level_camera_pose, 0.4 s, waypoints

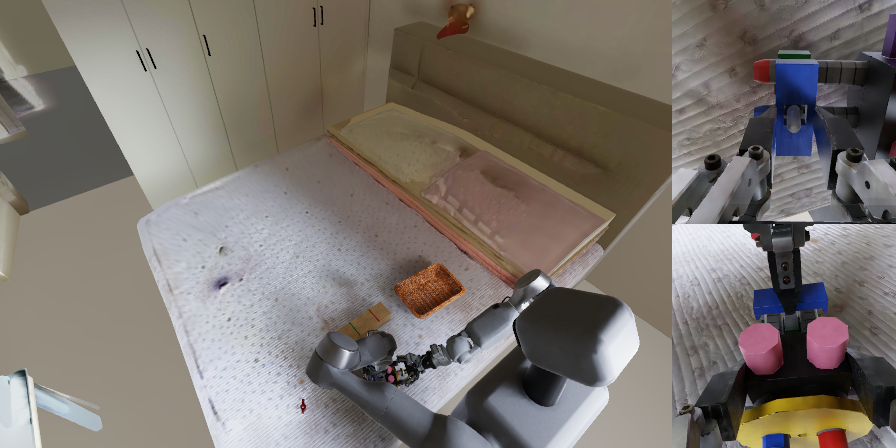R 207 1417 517, -85 50 -15, -18 -1 98, 64. L 141 1413 505, -3 100 1, 99 2 17, 24. Camera 1495, 0 73 69, 100 0 0
R552854379415550485482499598064 L535853376497600501599502517024

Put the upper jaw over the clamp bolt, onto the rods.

R552854379415550485482499598044 L535854376497600501599502517004
